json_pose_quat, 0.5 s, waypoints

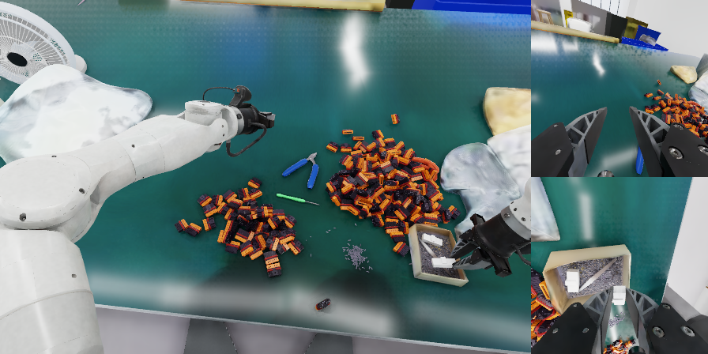R 344 -395 81, -19 29 -94, -97 9 22, 17. L 686 82 172, 72 -49 -49, -42 -87 25, 34. Camera 98 28 724, 56 6 -82, 10 -100 0
{"right": {"position": [0.344, -0.395, 0.081], "rotation": [0.027, -0.650, 0.739, 0.174], "gripper": 0.017}, "left": {"position": [0.686, 0.082, 0.172], "rotation": [0.219, 0.854, -0.132, 0.453], "gripper": 0.034}}

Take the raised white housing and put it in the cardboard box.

{"right": {"rotation": [0.026, -0.650, 0.739, 0.174], "gripper": 0.000}, "left": {"position": [0.709, 0.362, 0.083], "rotation": [0.030, 0.855, 0.247, 0.456]}}
